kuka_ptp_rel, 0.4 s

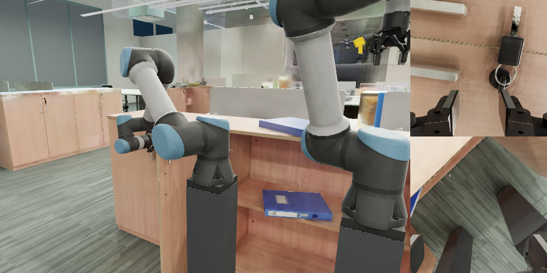R joints -205 -115 98 -72 -89 17, 325 -246 717, -2 3 -100, -67 -75 -1, 85. L joints -115 -38 88 -42 -209 91, 364 843 310, 99 7 -7, 6 12 99, 34. Camera -803 -215 678, 83 51 -22, 53 -85 0

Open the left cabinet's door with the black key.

L: PTP_REL {A1 -0.96, A2 -0.95, A3 -1.04, A4 11.79, A5 -5.69, A6 -6.82}
L: GRIP(33.6)
